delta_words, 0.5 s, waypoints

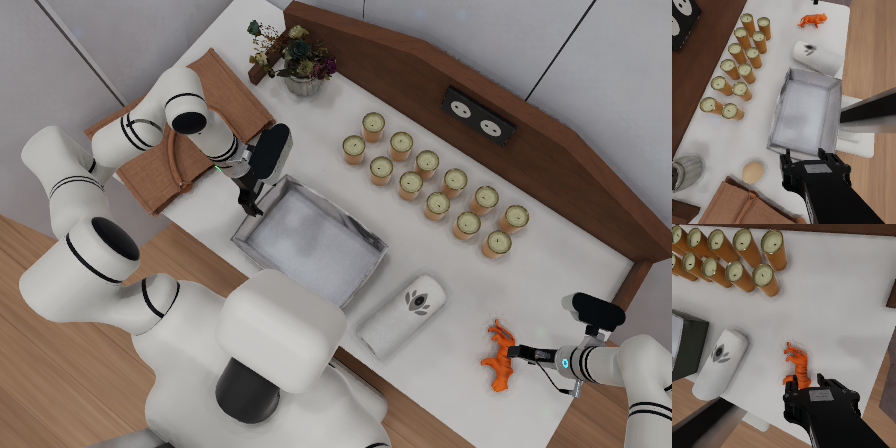R 362 1038 21, -22 97 6, 93 23 -28, 42. L -152 956 330, 20 98 -8, -36 0 -93, 61. Camera 1118, -1 96 27, 100 1 0

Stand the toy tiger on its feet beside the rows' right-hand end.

R left 11 down 58 away 6 ccw 1 open 1 L right 0 open 1
